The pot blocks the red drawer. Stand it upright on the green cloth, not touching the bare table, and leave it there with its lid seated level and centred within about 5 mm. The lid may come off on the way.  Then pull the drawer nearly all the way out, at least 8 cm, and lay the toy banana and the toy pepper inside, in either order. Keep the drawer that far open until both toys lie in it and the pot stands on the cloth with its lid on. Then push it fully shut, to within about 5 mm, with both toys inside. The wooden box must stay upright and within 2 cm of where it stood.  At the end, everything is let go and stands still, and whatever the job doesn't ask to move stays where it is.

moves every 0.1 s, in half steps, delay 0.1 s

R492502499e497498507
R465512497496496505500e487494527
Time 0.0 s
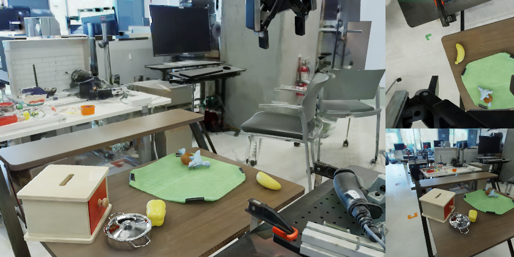C518 R546515429518595524413527459089e619415337

R425526495492492510500e472488556
R380546490486490514500e450486592
R339566485478490517500e422486624
R309592478474490518500e389494648
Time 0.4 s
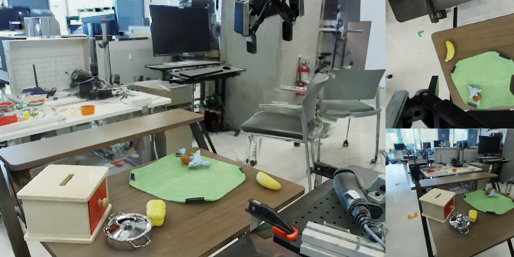C518 R534520426511597522415521452089e614415344

R288618472470492516500e359510660
R281644463471494514500e332532658
R282666453472496513500e310556643
R343628467480500507500e354550600
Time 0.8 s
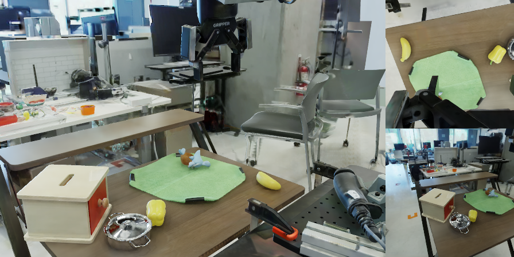C518 R502540418501600509417506444089e595417363

R354636463483500504500e349568579
R360644457486500503500e348582559
R359662443488500504500e342598542
R371672435491500501500e342608527
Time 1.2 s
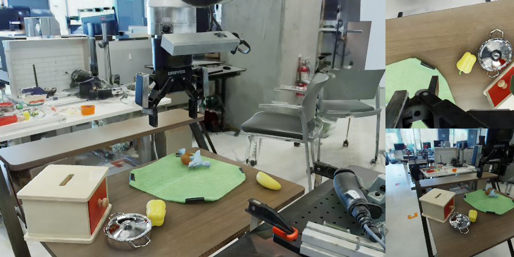C518 R486559410500600502418501442089e576426373

R392666441e358608514
R416638457e385596503
R440594479e422572498
R458546499e456542498
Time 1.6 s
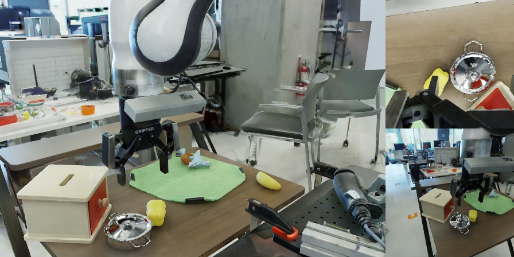C518 R474583399501600500419501441089e559438375

R470514510
R480494514
R485490511
R488492508
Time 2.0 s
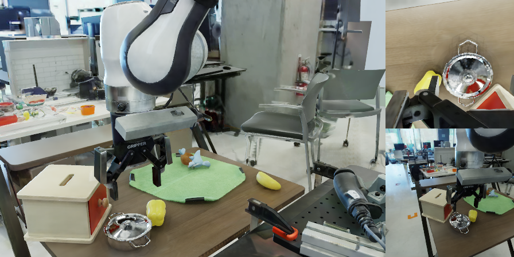C518 R472584400501600500419501441089e556442375

R492494505
R494496504
R496498500
hold
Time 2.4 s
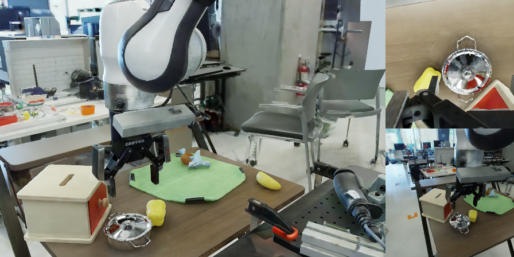C518 R471584401500600500418500442089e556442375

hold
hold
hold
hold
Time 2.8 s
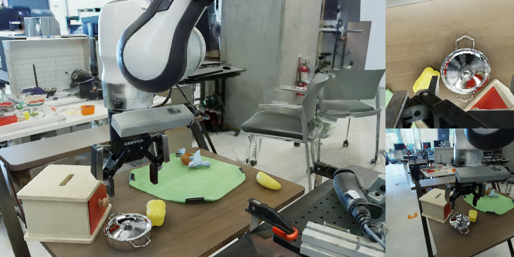C518 R471584401500600500418500443089e556442374

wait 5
R505518493500498500493
R509536487500496500493
R513558477500496500486
R515576473499496502491
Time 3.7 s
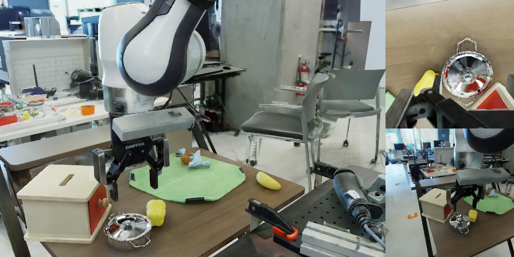C518 R472587399502600499418501442079e554444375

R513584473500496504485
R514586475502496505492
R510578480502498505494
R507568488
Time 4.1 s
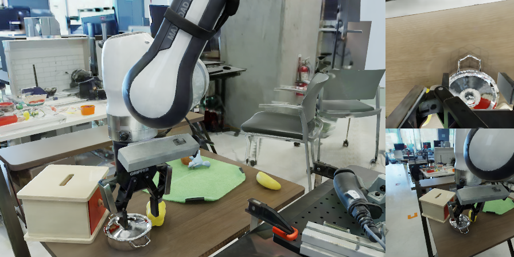C518 R474600395502600499419501441064e550449375

R502556494
R497550501502498505500
R492536503502498505500
R490524505502498505500
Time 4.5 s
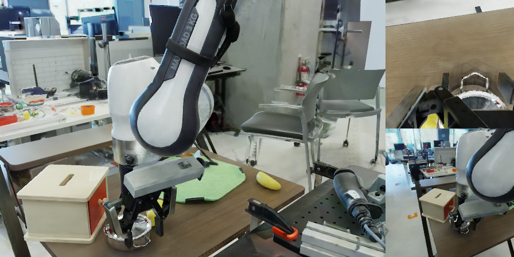C518 R476608394503600499419501441064e546454375

R488514504502498505500
R490508505504498506500
R490506505504498506500
R492504503502498505500
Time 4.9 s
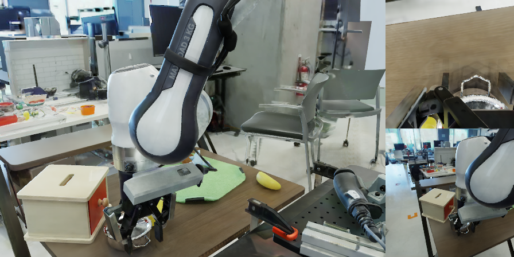C518 R476610394502600499419501441064e546456376

R493504502502498505500
R493502502502498505500
R493502502502498505460
R493502502502498505460
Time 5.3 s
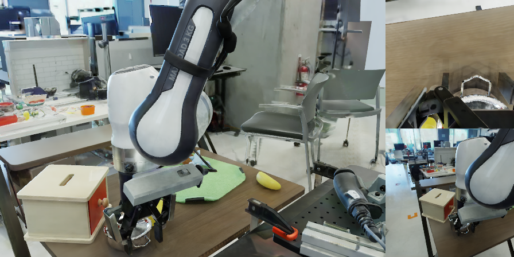C518 R475610394502600499419501441055e545457376

R495502502503498503460
R499502502501498503460
R502500501502498501460
R502500501502500501464
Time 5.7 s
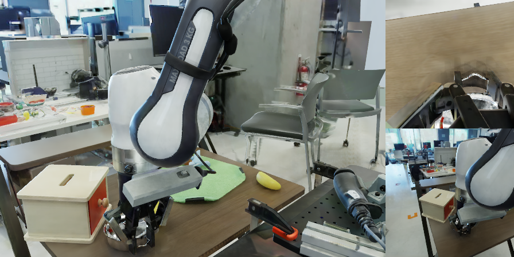C518 R474610395500600499420500441037e545457376

R504500500502500501464
R504500500500500500464
R514484491
R524470483
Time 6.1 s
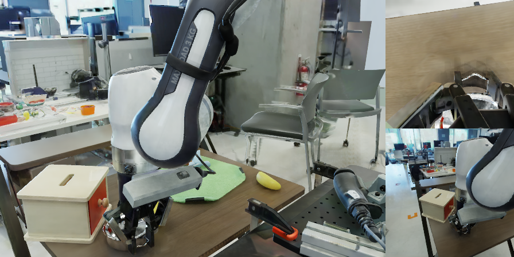C518 R474610395500600500420500440037e546456375

R530442477
R531414475
R525392484
R522378493
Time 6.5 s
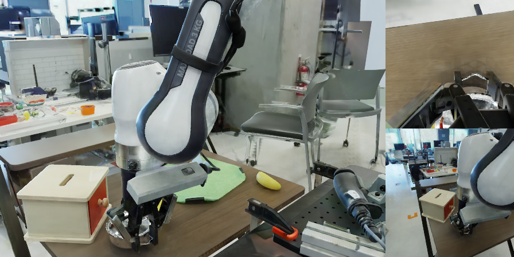C518 R476605393499600500420499440037e548451374

R525392503
R528408511
R527438508
R526462506
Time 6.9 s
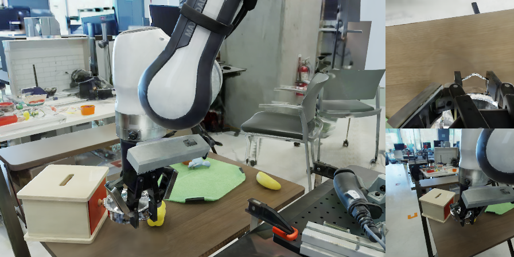C518 R477593394498600501419499441037e553444373

R523478502
R519484501
R515482501
R512482502
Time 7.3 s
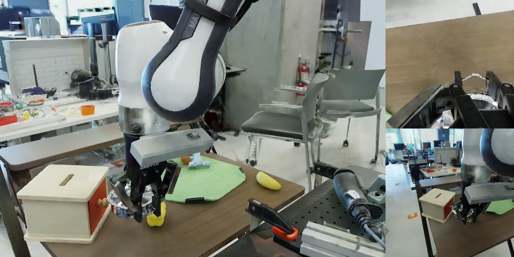C518 R478592394499600501419500441037e555442373

R510482502
R507484498
R504490495
R501496492
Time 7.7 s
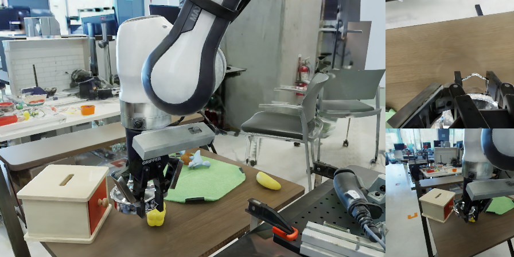C518 R480590395500600501419501441037e556441373

R500502494
R500504496
R498504499
R496504500
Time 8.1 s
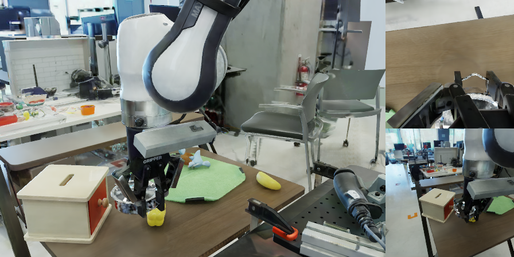C518 R480589394501600500420500440037e557440373

R496502500
R496502500
R496502499
R496502499
R496502499
R496502500
R496502500
R501504520500502500490
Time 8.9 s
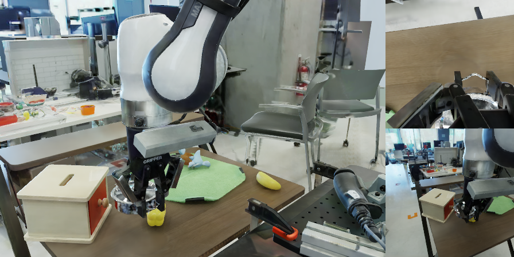C518 R480589394500600500420500441037e557440373

R506506539502504501490
R513510565502506501490
R519512584502506501490
R519516595502508501490
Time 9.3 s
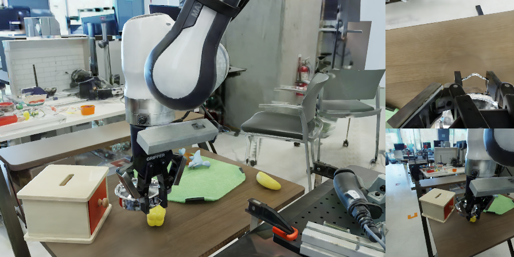C518 R483590402501600499418500443036e558440377

R519516600502508501490
R516518598502508501490
R515518596502508501490
R515518594502508501490
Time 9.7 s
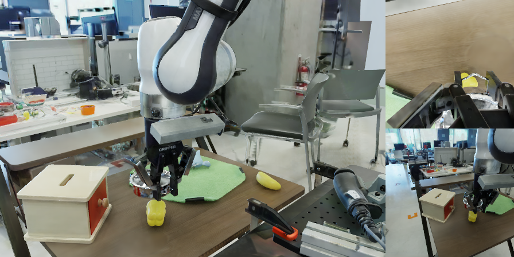C518 R487591416500600499415500447036e559442382

R515518594502510501490
R515518594502510501490
R515518596503510499490
R516518596501510498490
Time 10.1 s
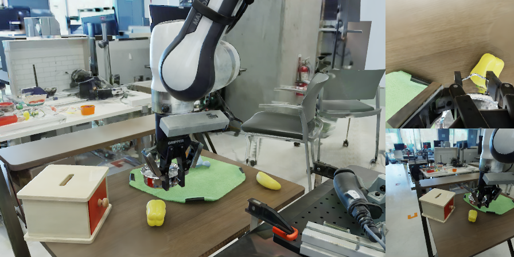C518 R490592428499600499413499451036e560444387

R517518594501512498490
R519520595501510498490
R519522595501510498490
R517532590501508496490
